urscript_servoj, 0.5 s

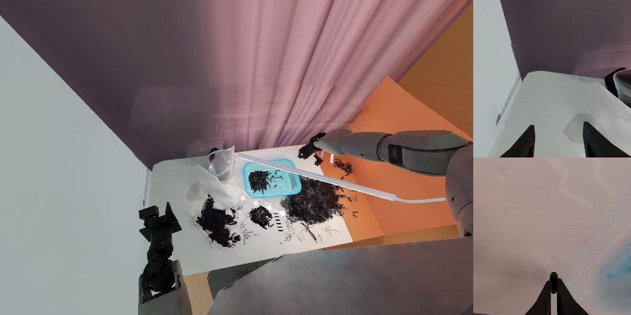R joints -42 -58 88 52 106 28 -21, 511 -570 27, 20 14 -97, -21 97 10, 5. L joints -34 4 -3 -131 2 29 0, 421 192 331, 92 -8 -38, -8 -100 0, 39. Torso joints -126. Base. Head -26 58. Camera 179 27 915, 47 -22 -85, -42 -91 1
servoj([-0.7396, -1.0206, 1.5431, 0.9088, 1.8580, 0.4850, -0.3743]) # right
rq_move(241) # right
servoj([-0.5910, 0.0765, -0.0523, -2.2856, 0.0349, 0.5061, -0.0065]) # left
rq_move(145) # left
set_torso([-0.126])
set_base([0.000, 0.000, 0.0000])
set_head([-0.4543, 1.0062])

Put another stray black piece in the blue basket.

servoj([-0.7388, -1.2041, 1.3962, 1.3220, 1.4089, 0.7183, 0.1767]) # right
rq_move(249) # right
rq_move(142) # left
set_head([-0.4545, 1.0072])
